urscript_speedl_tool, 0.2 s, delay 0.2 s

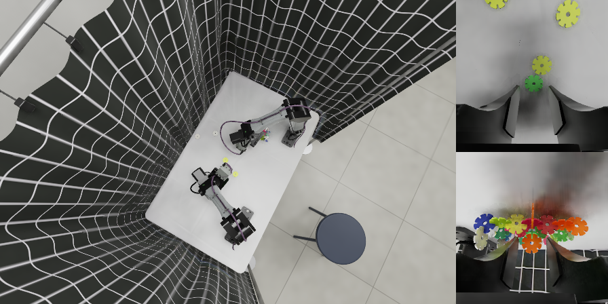R 175 1341 406, 20 96 21, -78 3 63, 43. L -49 1351 120, 33 87 37, 75 -1 -66, 44. Camera 1385, 1 98 21, 100 -1 0

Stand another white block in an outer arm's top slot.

speedl(in_tool([-0.005, -0.002, -0.060, 0.00, -0.04, 0.00]), a=5) # right
rq_move(126) # right
speedl(in_tool([0.000, 0.000, 0.000, 0.00, 0.00, 0.00]), a=5) # left
rq_move(126) # left
